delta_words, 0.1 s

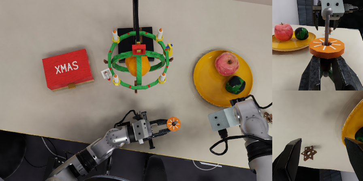R 309 765 108, 27 96 7, -27 0 96, 59. L 105 760 81, 97 -8 22, 22 -1 -98, 14. Camera 828, 0 97 24, 100 0 0

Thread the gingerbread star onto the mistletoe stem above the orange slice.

R right 36 down 4 near 4 tipaway 2 ccw 4 tipright 5 open 1 L right 0 close 14
